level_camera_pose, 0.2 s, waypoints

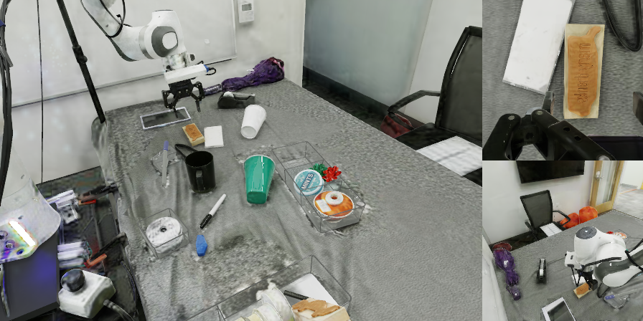R -229 533 1062, 9 99 -11, -92 4 -39, 76. Camera 628, -4 58 81, 100 6 0
R443633516509599489408504461076

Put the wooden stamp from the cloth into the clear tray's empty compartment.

R444635517509599488409503459076
